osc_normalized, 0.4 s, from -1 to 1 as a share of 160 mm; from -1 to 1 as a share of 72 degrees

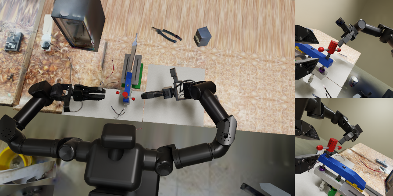R 342 -84 219, -19 94 -26, 48 -14 -87, 33. L 324 144 215, 14 -97 -20, -49 11 -87, 33. Camera -20 -146 1445, 28 3 -96, 13 -99 0

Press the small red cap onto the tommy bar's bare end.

[0.008, -0.049, 0.013, 0.000, 0.000, 0.000, 0.34, -0.009, 0.070, 0.013, 0.000, 0.000, 0.000, 0.33]
